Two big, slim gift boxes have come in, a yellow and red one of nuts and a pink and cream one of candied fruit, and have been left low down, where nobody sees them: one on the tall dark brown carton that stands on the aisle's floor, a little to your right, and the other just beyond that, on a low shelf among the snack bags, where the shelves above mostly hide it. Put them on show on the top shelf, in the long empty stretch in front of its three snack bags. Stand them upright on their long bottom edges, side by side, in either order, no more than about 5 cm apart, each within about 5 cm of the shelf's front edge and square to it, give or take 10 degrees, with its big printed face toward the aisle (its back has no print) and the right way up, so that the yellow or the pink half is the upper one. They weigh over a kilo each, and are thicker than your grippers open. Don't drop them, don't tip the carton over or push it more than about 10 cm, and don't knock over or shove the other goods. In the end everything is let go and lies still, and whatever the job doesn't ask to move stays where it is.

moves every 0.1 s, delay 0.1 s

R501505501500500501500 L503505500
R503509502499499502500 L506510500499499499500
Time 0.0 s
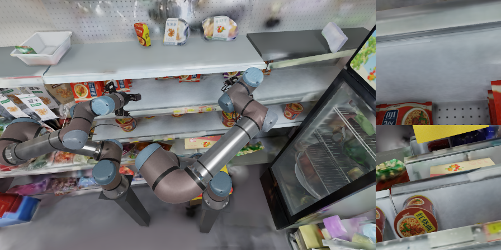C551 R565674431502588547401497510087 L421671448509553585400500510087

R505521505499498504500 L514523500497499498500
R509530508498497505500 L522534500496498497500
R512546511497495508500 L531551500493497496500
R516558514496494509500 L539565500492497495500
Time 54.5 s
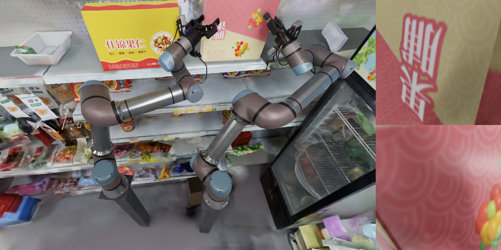C551 R594578485448445566437472427088 L530580477566465567431508572088

R495502501 L504507500
R495501501 L505506499
R496501500 L504506499
R496501500 L504506498
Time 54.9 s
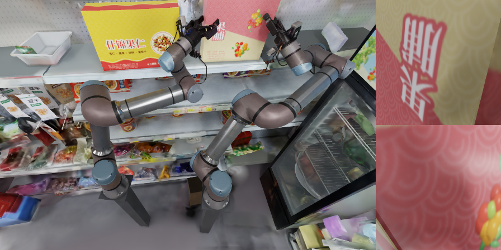C551 R594579485448445566437472427088 L530581478566465567431508572088

R497501500 L503506498
R497501499 L503505498
R497500499 L503504498
R497499499 L503503498
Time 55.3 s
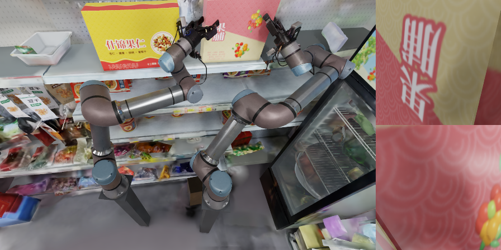C551 R594579485448446566437472427088 L530582478566466567432508572088

R497499499 L503502497
R496499499 L503501497
R496499499 L503501497
R496499499 L503501497
R496499499 L503501497
R496499499 L503501497
R496499499 L503501497
R496498499 L503501497
R496498499 L503501497
R496498499 L503501497
R497498499 L501501492
R499498499 L498501486
R498498499 L497501474
R498499499 L496501465
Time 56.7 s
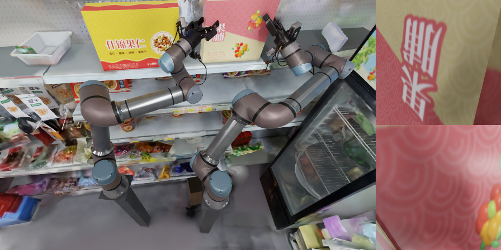C551 R594579486448445566437473427088 L530583477567466566432508573088

R497499499 L498500455
R495500499 L499499449
R488500497 L501499451
R480499496 L502499455
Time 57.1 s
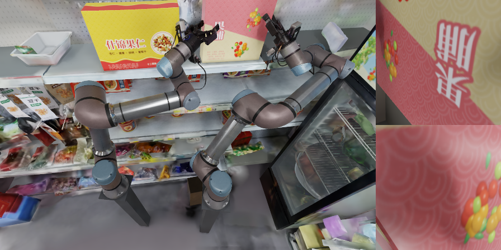C551 R594579486448445566437473427087 L529583467567466566432508573087

R471499494 L502499465
R465498494 L501499473
R462499493 L501499481
R460499493 L500499485
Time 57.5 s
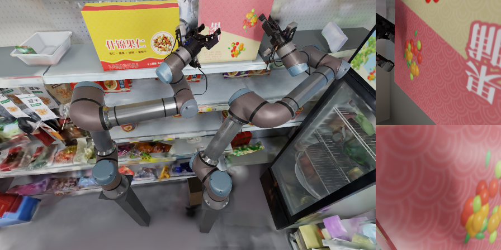C551 R589579485448445566437473427087 L530583458567466566432508573087

R459499493 L500499488
R459499492 L500498490
R459499493 L500498490
R459499492 L500498491
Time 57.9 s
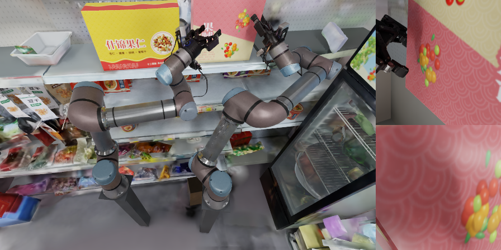C551 R579579484448445566437473427087 L530583456567466566432508573087

R463499493 L500499491
R468499494 L500499492
R477499495 L500499494
R485499497 L499499496
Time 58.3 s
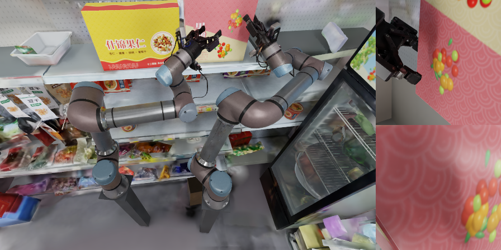C551 R571579483448445565437473427087 L530583454567466566432508573087

R495499496 L499499497
R503499494 L499499498
R515499487 L499499498
R524499480
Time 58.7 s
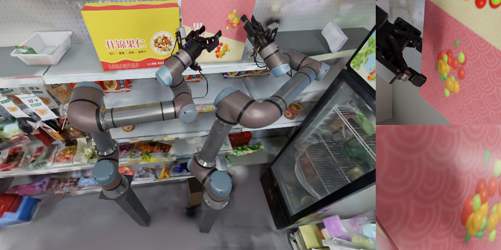C551 R569579483448445565437473427087 L530583453567466566432508573087

R529499468
R531499457
R528498452
R525498450
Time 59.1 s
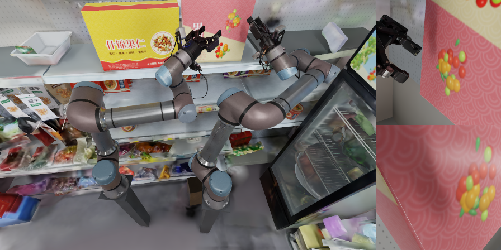C551 R575579476448445565437473427087 L530583453567466566432508573087

R520499458
R515499466
R509500477
R505500485
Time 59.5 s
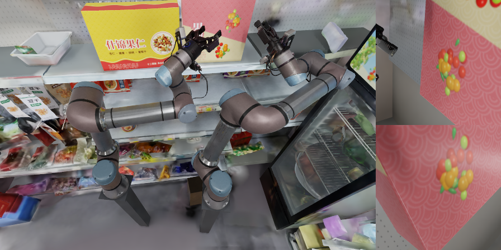C551 R580579465448445565437473427087 L530583453567466566432508573087

R502500491
R501499495
R500499497
R500499498
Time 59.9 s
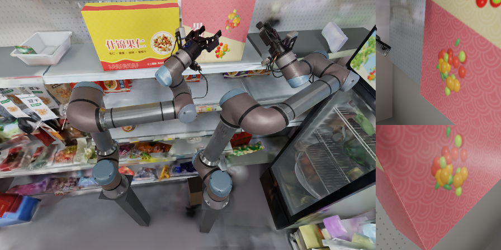C551 R581579463448446565437473427087 L530583453567466566432508573087

hold
hold
hold
hold
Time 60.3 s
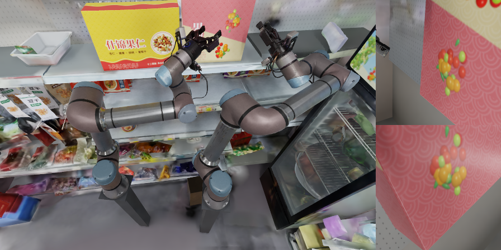C551 R581579462447445565437473427087 L530583453567466566432508573087

hold
hold
hold
hold
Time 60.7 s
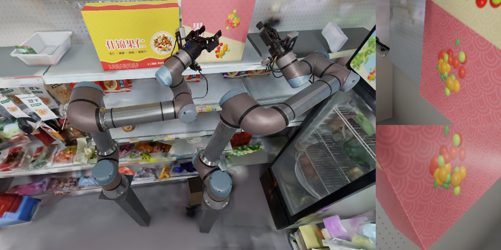C551 R581579462447445565437473427087 L530583453567466566432508573087

hold
hold
hold
hold
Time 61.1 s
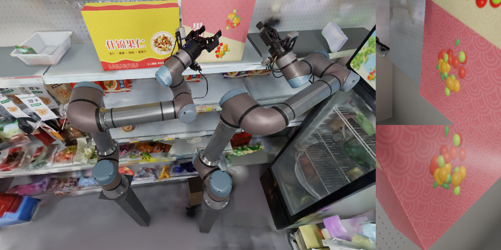C551 R581579462447445565437473427087 L530583453567466566432508573087

hold
hold
hold
